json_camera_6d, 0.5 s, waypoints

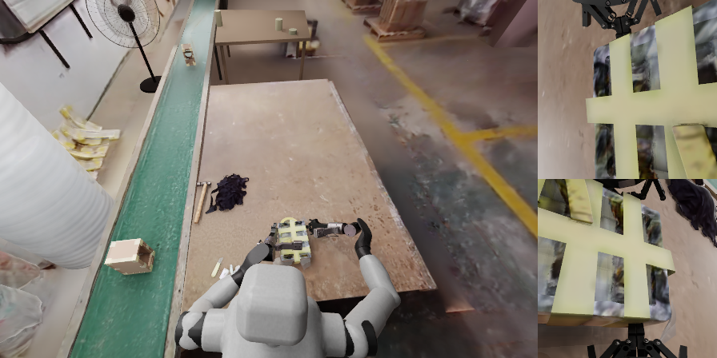R 212 266 1254, -77 9 63, -9 -100 4, 0. L 41 281 1248, 24 -21 95, 6 98 20, 0. Camera 1222, -1 -62 -78
{"right": {"position": [0.212, 0.266, 1.254], "rotation": [-0.634, 0.025, -0.773, -0.086, -0.996, 0.039], "gripper": 0.000}, "left": {"position": [0.041, 0.281, 1.248], "rotation": [0.969, -0.012, -0.246, 0.062, 0.979, 0.196], "gripper": 0.000}}

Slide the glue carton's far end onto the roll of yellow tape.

{"right": {"position": [0.198, 0.262, 1.254], "rotation": [-0.613, 0.026, -0.790, -0.087, -0.996, 0.035], "gripper": 0.000}, "left": {"position": [0.053, 0.282, 1.248], "rotation": [0.962, -0.007, -0.272, 0.057, 0.983, 0.177], "gripper": 0.001}}
